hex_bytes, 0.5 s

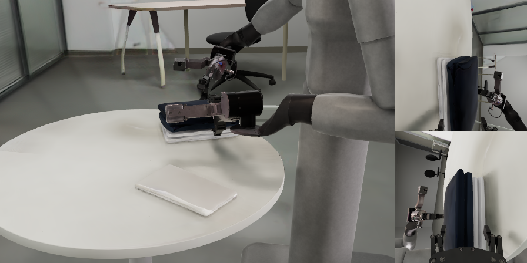R 9 468 1433, -33 31 -89, -9 93 35, 71. L 43 450 1207, -23 42 88, -11 -91 41, 71. Camera 545, 0 38 92, 100 0 0

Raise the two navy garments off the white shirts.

8068479408047EB7F60007FA81994D7F8823809000
